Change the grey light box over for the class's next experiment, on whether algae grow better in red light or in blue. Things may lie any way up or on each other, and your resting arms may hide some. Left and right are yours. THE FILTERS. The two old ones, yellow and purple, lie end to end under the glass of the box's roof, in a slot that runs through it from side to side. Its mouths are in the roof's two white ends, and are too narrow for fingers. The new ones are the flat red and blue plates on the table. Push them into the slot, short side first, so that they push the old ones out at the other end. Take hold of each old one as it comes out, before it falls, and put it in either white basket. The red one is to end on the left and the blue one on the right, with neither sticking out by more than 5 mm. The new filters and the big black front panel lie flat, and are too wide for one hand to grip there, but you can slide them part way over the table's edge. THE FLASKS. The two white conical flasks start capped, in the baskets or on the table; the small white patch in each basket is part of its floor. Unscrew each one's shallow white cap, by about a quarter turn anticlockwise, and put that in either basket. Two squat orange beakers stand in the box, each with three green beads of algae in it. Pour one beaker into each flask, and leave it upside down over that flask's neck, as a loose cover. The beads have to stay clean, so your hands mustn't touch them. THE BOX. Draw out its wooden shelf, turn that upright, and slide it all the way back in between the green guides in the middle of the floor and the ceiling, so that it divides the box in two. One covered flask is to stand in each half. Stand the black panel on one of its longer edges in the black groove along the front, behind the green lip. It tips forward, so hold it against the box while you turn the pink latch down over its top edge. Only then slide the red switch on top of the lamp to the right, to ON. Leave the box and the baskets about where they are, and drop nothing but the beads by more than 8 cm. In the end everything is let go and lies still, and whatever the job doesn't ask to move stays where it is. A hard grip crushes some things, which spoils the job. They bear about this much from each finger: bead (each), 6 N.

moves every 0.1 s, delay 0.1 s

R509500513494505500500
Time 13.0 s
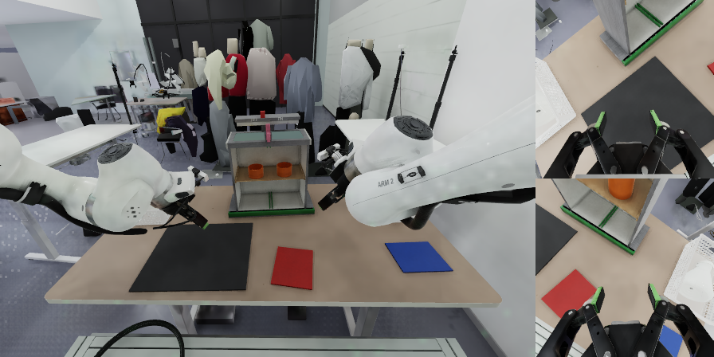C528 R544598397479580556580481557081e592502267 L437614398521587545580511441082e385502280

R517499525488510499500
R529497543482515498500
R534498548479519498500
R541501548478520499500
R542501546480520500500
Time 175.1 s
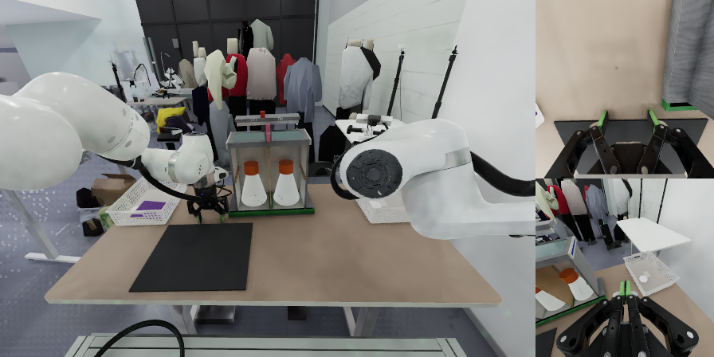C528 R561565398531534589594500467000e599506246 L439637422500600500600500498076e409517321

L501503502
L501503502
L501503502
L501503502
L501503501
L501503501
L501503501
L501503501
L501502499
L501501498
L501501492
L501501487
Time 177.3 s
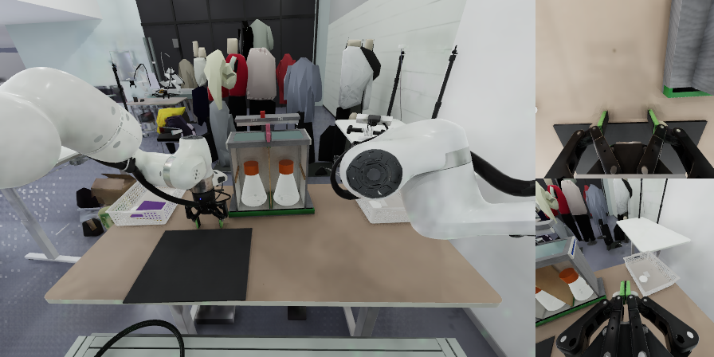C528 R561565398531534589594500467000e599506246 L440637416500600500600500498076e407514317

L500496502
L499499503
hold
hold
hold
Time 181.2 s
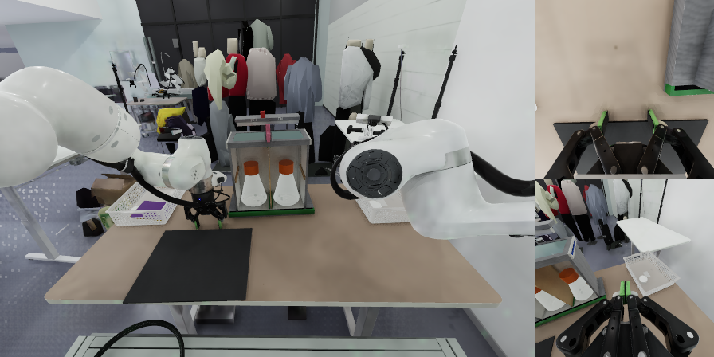C528 R561565398531534589594500467000e599506246 L439637415500600500600500499076e406513316

L500500485
L499500483
L499500485
L499500486
L500500485
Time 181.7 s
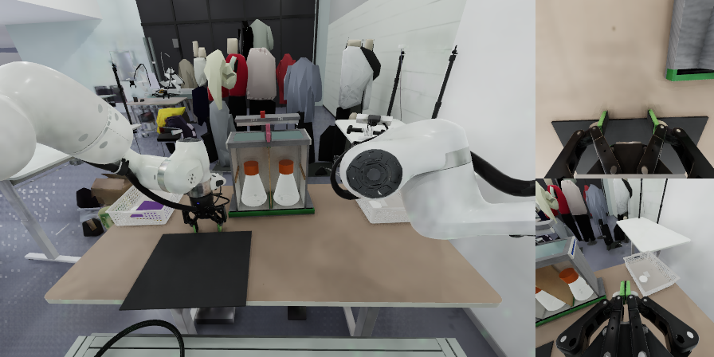C528 R561565398531534589594500467000e599506246 L440637407500600500600500499076e404510312

L499500484
L499500485
L499500485
L500500485
L500500488
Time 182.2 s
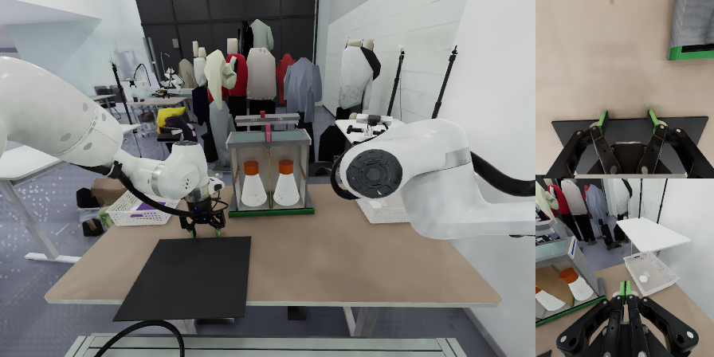C528 R561565398531534589594500467000e599506246 L440637401500600500600500499076e402509309

L499500492
L499500497
L499500498
hold
hold
R501503501496498492500 L500489499500500501482
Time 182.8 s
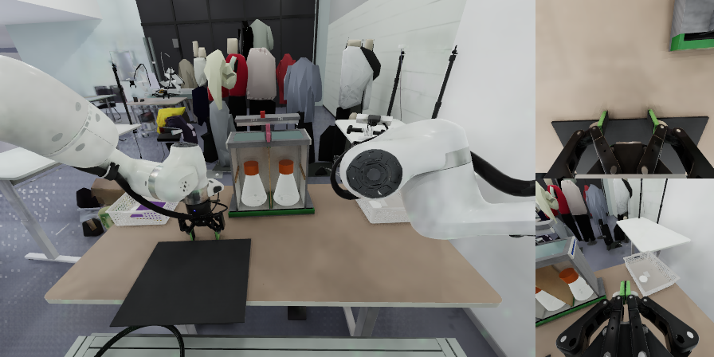C528 R561565398531534589594500467000e598506246 L439637399500600500600500499076e400507306

R502505502493497485500 L500479500500500501482
R503508504490496478500 L507470480500507508486
R502509506489495473500 L513471461500513515495
R503509506488495472500 L519477445502517520500
R503508505488494471500 L514483445503518521500
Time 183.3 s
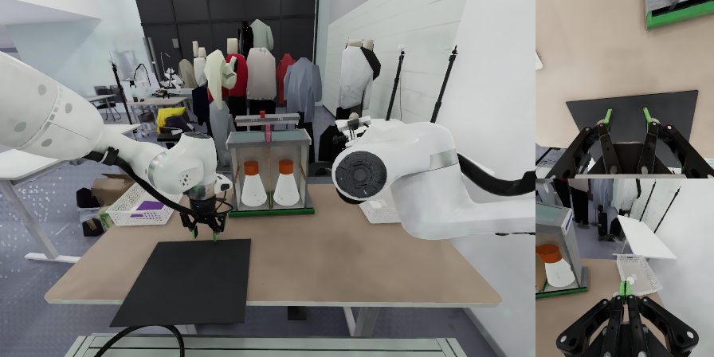C528 R563569399538535586587455480000e596505250 L445625385482598503597518481059e396504298

R503508505488494471500 L503491445507518521500
R503508505489493471500 L498494444510520521500
R503507506490493471500 L494491442512520519500
R504507506490493471500 L495486443512519517500
R503507506491493471500 L500485444511521515500
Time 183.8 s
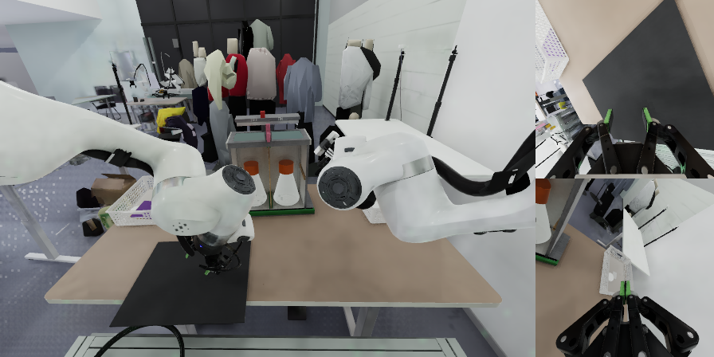C528 R565574401545530584550414504000e593503257 L445620355454583531570556456059e389502284

R502507506491493471500 L503488444510522515500
R503506506491493470500 L502500449511525513500
R504506506491493470500 L500508455512526512500
R504506506492493471500 L493525468513526509500
R504507506492493471500 L491534477514526507500
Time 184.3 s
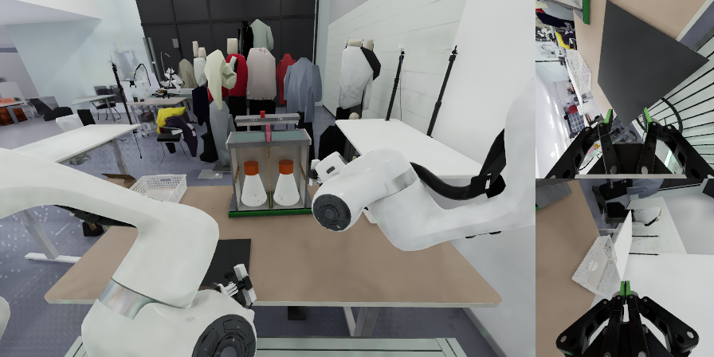C528 R567578404547519586489404527000e589502263 L445624329463559572526581447059e384502274

R502506506492493470500 L491532488510519504500
R502506506492493470500 L494523493507511502500
R503506506492493470500 L501506500503504501500
R503506505491493471500 L501502500
R503506505491493471500
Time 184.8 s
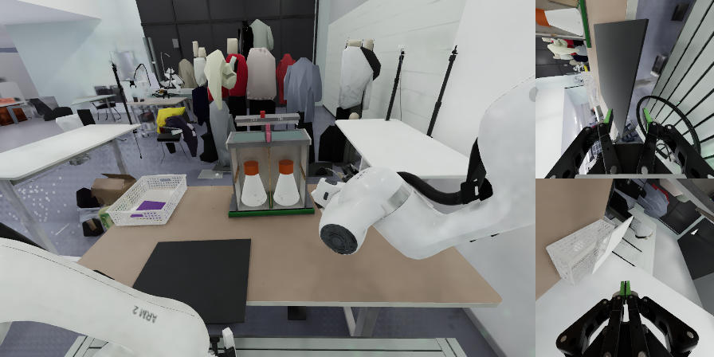C528 R569581406544509589441428536000e587502268 L443632326473551581516586451059e389502274

R502505505492492470500
R503507505492492470500
R502507505492492471500
R501506505493492472500
R501507504494491472500
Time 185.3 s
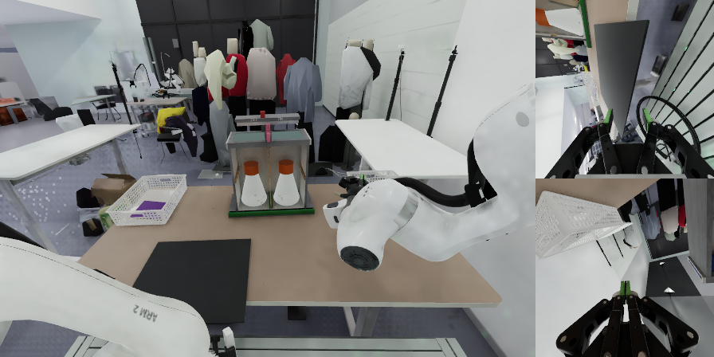C528 R570584408534502594408478533000e586501270 L443632326473551582516586451059e389502274

R502506503496493480500
R501503502497496487500
R498501502498498494500
R498500501
hold
